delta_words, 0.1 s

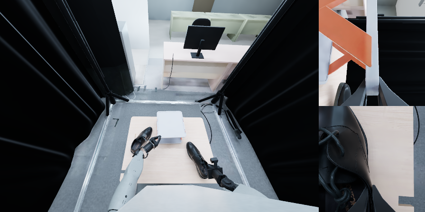R 405 881 79, -1 81 58, 99 -6 10, 5. L 31 825 275, 74 -1 68, 0 -100 0, 13. Base. Head 0 52. Camera 995, 3 81 58, 100 -3 0

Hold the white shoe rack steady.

R left 19 down 3 near 20 tipnear 1 ccw 4 tipright 1 close 5 L right 0 tipaway 0 close 13 B500500500
